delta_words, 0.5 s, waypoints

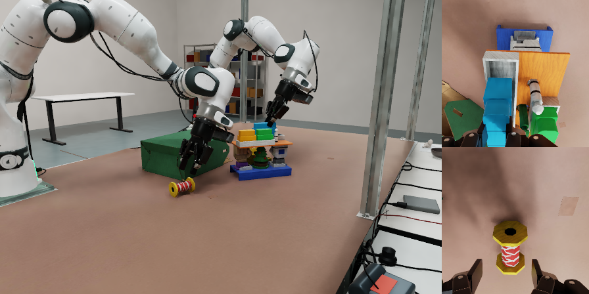R -112 319 979, -36 88 -30, 65 0 -76, 61. L 188 202 1218, -47 87 -13, 30 2 -95, 24. Camera 397, 0 24 97, 100 0 0

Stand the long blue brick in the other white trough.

R open 1 L right 2 down 16 near 6 tipnear 1 close 24
